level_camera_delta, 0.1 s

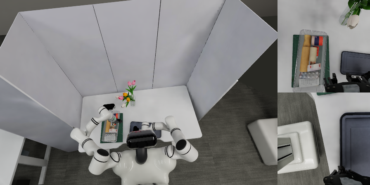R 24 1451 346, 1 100 1, 8 -1 100, 2. L -216 1238 419, 13 98 11, 99 -14 6, 34. Camera 1469, -2 86 50, 100 2 0

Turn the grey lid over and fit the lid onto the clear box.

R500478502500500500498 L500500500500500500501
